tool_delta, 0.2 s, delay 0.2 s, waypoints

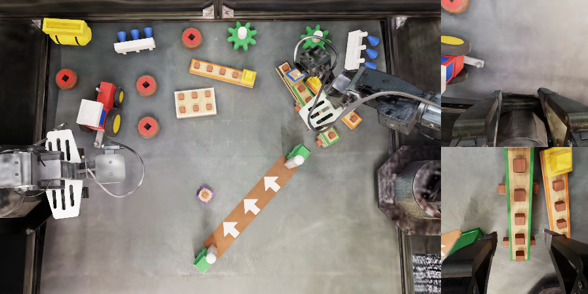R 223 784 169, 0 100 -1, 87 1 50, 53. L -280 721 32, 0 100 0, 13 0 -99, 45. Camera 861, 0 99 12, 100 1 0

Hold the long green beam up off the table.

R495501519499499499499 L500499500500500500501
